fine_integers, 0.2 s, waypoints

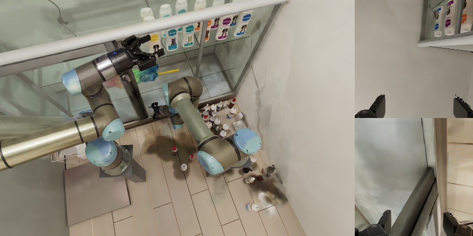R 482 180 275, 29 65 -70, -91 -3 -41, 69. L 296 43 1169, 50 -86 0, 86 50 -9, 87. Camera -210 6 1642, 41 -3 -91, -7 -100 0
48163,17992,27512,-18192,14996,2614,6881,29640,4267,116901,7557,14539,-8804,8725

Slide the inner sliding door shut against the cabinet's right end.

49250,18549,28109,-17802,15003,4187,6836,29647,4274,116903,7568,14539,-8799,8760
